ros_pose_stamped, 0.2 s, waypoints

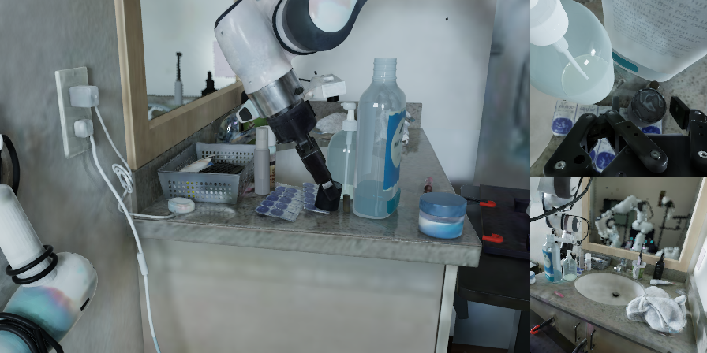R 427 298 37, -47 -19 -86, -37 93 0, 64. Camera 248 1118 315, 33 -90 -29, -94 -35 0
pose: {position: {x: 0.4272, y: 0.2976, z: 0.0373}, orientation: {x: 0.184, y: -0.948, z: 0.050, w: 0.255}}
gripper: {position: 0.0639}

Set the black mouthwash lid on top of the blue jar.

pose: {position: {x: 0.4272, y: 0.2976, z: 0.0373}, orientation: {x: 0.182, y: -0.947, z: 0.050, w: 0.259}}
gripper: {position: 0.0207}
